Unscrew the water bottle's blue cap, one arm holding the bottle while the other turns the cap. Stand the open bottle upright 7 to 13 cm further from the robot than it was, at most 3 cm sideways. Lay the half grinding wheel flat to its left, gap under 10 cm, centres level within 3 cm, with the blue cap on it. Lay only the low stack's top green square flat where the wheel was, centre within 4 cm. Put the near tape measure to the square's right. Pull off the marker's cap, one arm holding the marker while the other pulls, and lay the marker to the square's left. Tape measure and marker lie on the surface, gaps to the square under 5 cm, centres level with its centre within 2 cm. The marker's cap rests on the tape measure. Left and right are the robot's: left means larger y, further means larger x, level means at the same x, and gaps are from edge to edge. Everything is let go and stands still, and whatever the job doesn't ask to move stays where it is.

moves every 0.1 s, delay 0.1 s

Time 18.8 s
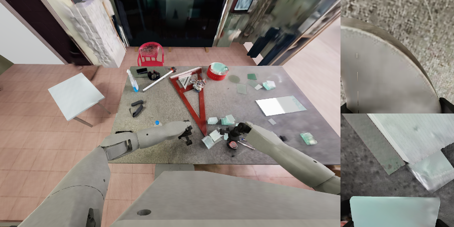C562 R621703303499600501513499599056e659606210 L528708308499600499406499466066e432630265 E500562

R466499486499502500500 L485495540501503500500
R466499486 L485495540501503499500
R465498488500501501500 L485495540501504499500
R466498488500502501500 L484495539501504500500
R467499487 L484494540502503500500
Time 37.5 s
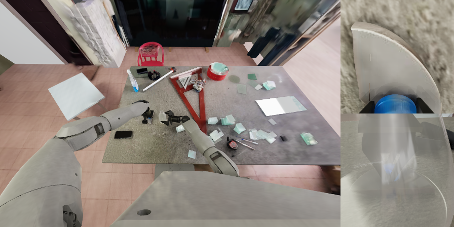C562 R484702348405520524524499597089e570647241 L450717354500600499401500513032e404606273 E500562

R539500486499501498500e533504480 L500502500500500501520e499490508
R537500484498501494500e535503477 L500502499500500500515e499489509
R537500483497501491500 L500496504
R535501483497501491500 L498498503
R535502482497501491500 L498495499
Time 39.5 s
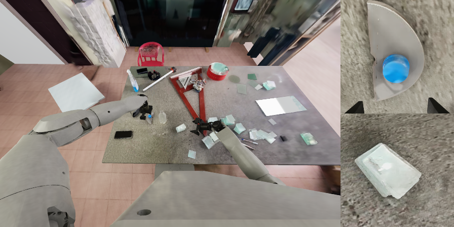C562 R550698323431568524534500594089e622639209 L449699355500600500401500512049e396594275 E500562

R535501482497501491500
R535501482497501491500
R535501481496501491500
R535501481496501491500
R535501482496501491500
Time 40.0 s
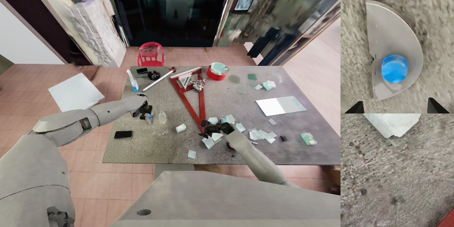C562 R567697316443579522536500593089e633631204 L449699355500600500401500512049e396594275 E500562

R534501482495501491500
R534501482495501491500
R534501482496501491500
R535501482496501491500
R535502481495501491500
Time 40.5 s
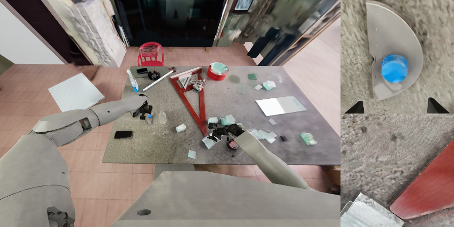C562 R584697309456588518539500592089e643623200 L449699355500600500401500512049e396594275 E500562

R535501481495501491500
R535501482495501491500
R534501482495501491500
R534501482495501491500
R534501482496501491500
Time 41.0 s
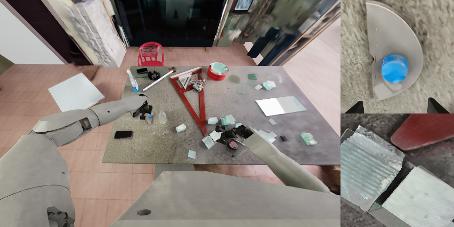C562 R601697302471595513541501591089e652613197 L449699355500600500401500512049e396594275 E500562

R535501481496501491500
R534502481495501491500
R534502481495501491500
R534500483496501492500
R532500484496501492500
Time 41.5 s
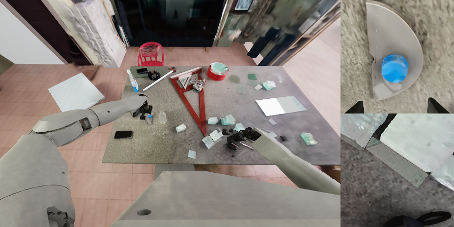C562 R618697295485599507543500590089e659604195 L449699355500600500401500512049e396594275 E500562

R522502487496501494500
R517502489497501496500
R515501491498500496500
R515502490497500496500
R513501492498501497500
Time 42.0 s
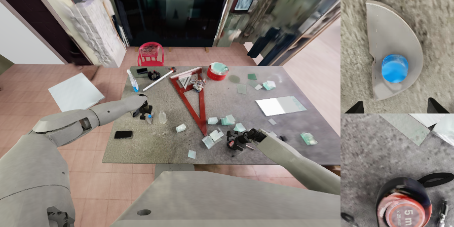C562 R628696290494600503544500590089e662598195 L449699355500600500401500512049e396594275 E500562

R511501494498501497500e500499496
R508502493
R505502494
R506502494499501499500
R507502493498501498500
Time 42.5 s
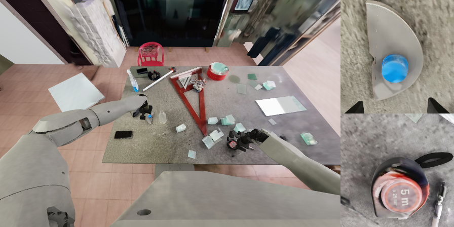C562 R633696289498600502545499589089e663596194 L449699355500600500401500512049e396594275 E500562

R507502494
R504501496
R502501497
R501502497
R500501497
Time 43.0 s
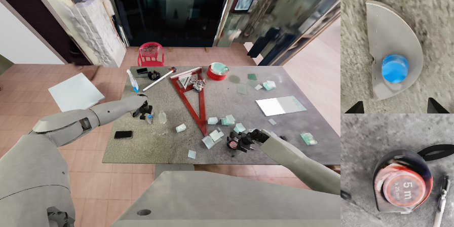C562 R634696288500600500545500589089e664596194 L449699355500600500401500512049e396594275 E500562

R501501498
R500501498
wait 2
R501505501500499499500
R503510501
R505520503500497500500
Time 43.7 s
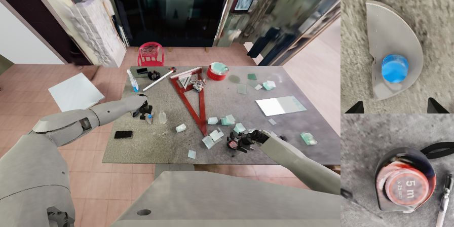C562 R635698287500600499545500589089e663596194 L449699355500600500401500512049e396594275 E500562

R507525507501496500500
R505528508501497500500
R502526507
R501517507501499501500
R499514506
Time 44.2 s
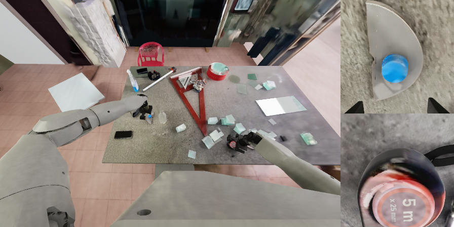C562 R638710287501600499541501591089e660602196 L449699355500600500401500512049e396594275 E500562

R499514504
R499513503
R496511501
R497509502
R498507503
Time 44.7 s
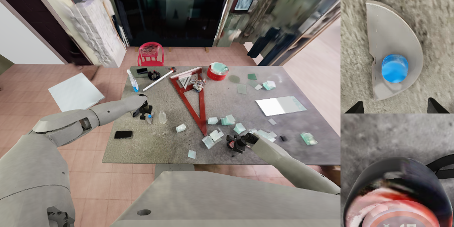C562 R639716288501600499540501592089e658606197 L449699355500600500401500512049e396594275 E500562

R498506504
R498507503
R497508502
R497506502
R498503502501500500469
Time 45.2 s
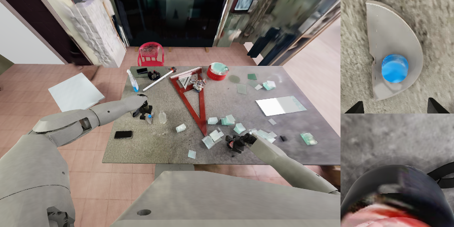C562 R639719288501600499540501592089e656608197 L449699355500600500401500512049e396594275 E500562

R498501503501500500469
R498501502501500500482
R498501502500500500487
R498501501500500500487
R498500501501500500487
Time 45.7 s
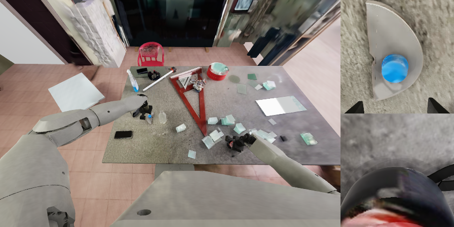C562 R639719288501600500540500592072e656609197 L449699355500600500401500512049e396594275 E500562

R498501501
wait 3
R499492500500499500490
R499484500
R491477494499496500490
R487473490499495500490
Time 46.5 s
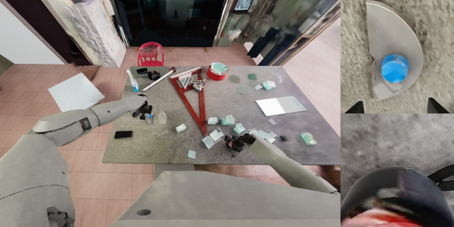C562 R636717288500600501539499592072e656608197 L449699355500600500401500512049e396594275 E500562

R479481486499495500490
R473491482499496500490
R471496481499497500490
R469497479499497500490
R469497481499497500490
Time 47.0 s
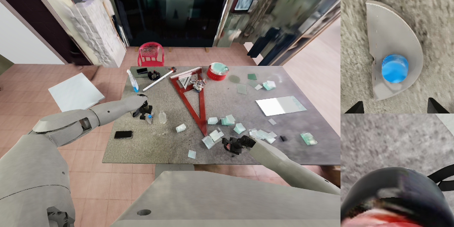C562 R625710282501600501533499595072e659603194 L449699355500600500401500512049e396594275 E500562

R468497482499496500490
R468496484500496500490
R468496486500497500490
R468497488500497500490e490511492
R468498488500497501490e488513492
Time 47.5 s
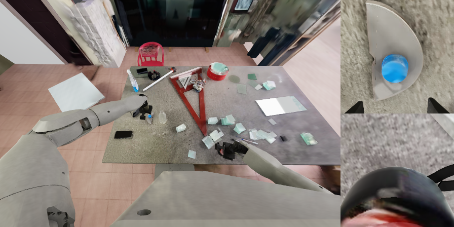C562 R609710273502600500527499596072e657605190 L449699355500600500401500512049e396594275 E500562

R464499487499497502490
R464499488499497501490
R465500490499497500490
R464498498500497501490e482520497
R466497501501497500490e480522497
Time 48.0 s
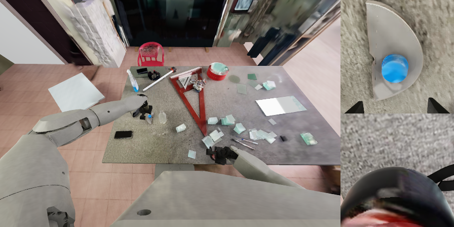C562 R592711265501600499521501598072e652611188 L449699355500600500401500512049e396594275 E500562

R464499500501497500490
R462500496499497501490
R467499498499498502490e480519498
R480498504e480517492
R486504503501499500490
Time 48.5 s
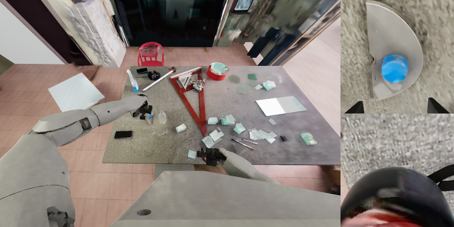C562 R576712264501600500516500599072e643621187 L449699355500600500401500512049e396594275 E500562

R487510496
R490511495e481512490
R494507499e479512486
R495505501
R496507496
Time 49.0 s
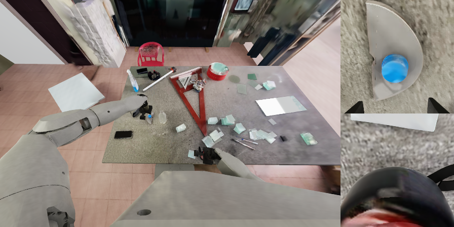C562 R572715266502600502515498599072e634627183 L449699355500600500401500512049e396594275 E500562

R500508496e486506489
R501508498e483508487
R498507497
R496507494
R500503497499499501519e492503493
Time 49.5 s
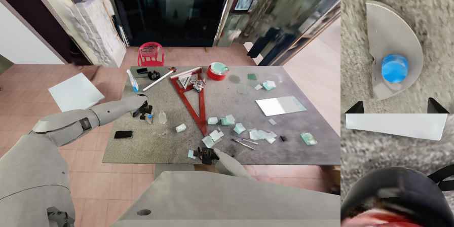C562 R572719265501600501516499599072e628630179 L449699355500600500401500512049e396594275 E500562

R501501498499499500519e493502494
R500501496499500500514
R499501495
R500501496
R501500497
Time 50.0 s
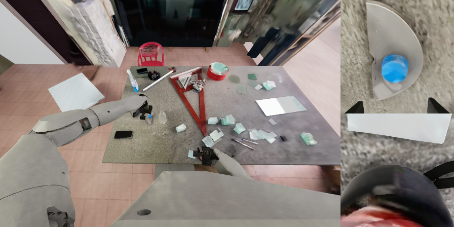C562 R572719265501600501515498599089e626630178 L449699355500600500401500512049e396594275 E500562

hold
hold
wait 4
R500492500
R500483500
R500466501
